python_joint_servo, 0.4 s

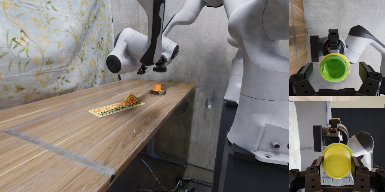R joints -31 25 13 -127 71 86 -16, 482 -140 223, 0 100 0, -100 0 0, 39. L joints 43 36 -55 -131 -85 119 19, 490 -69 226, 5 -100 2, 0 2 100, 67. Camera 119 753 254, 41 -88 -25, -91 -42 0
right.servo_j([-0.543, 0.439, 0.235, -2.212, 1.236, 1.495, -0.283])
right.gripper.move(0.039)
left.servo_j([0.749, 0.633, -0.952, -2.278, -1.480, 2.070, 0.340])
left.gripper.move(0.067)

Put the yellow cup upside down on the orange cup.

right.gripper.move(0.000)
left.servo_j([0.762, 0.619, -0.930, -2.276, -1.405, 2.034, 0.300])
left.gripper.move(0.068)
